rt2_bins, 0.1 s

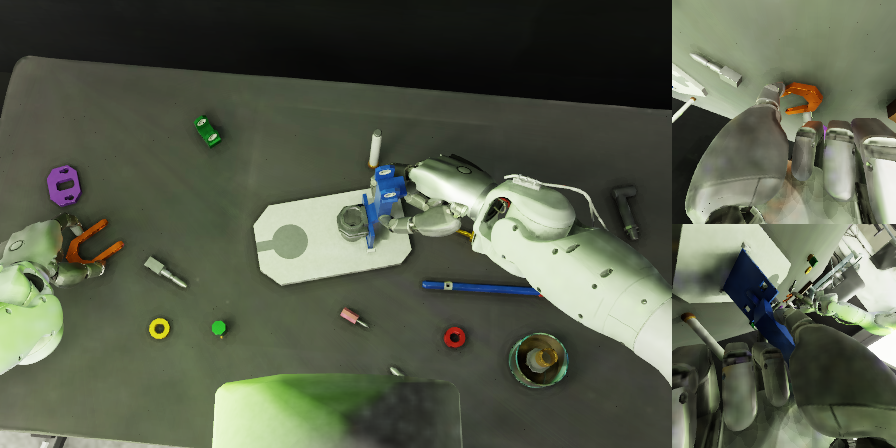R 480 -64 109, -12 72 -69, -99 -17 -1, 24, tips -49 -75 198, -48 -107 197, -29 -73 101, -9 -77 96, 10 -85 87. L 441 388 11, 14 -22 -96, 78 62 -3, 53, tips -50 66 198, -50 130 198, -23 80 98, -2 81 92, 15 86 84. Camera 175 2 1053, 28 0 -96, 0 -100 0

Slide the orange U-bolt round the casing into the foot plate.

0 128 128 128 128 128 128 255 128 128 128 128 128 128 128 128 128 128 128 128 128 128 128 128 128 134 128 128 128 230 128 128 128 128 128 128 128 128 128 128 128 128 128 128 128
